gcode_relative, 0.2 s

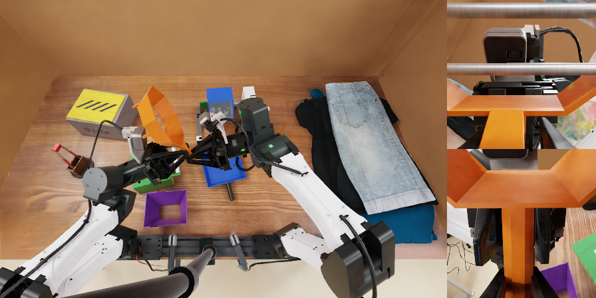R 187 28 307, -21 96 -15, 86 11 -50, 16. L 194 47 329, 27 -92 29, -86 -10 50, 31. Camera -48 -50 805, 46 0 -89, 0 -100 0

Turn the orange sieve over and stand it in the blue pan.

T1 G91 G1 X-0.3 Y0.0 Z0.1 A0.0 B0.0 C0.0 S0.0
T2 G91 G1 X-3.2 Y7.1 Z-2.3 A0.0 B0.0 C-0.2 S31.8
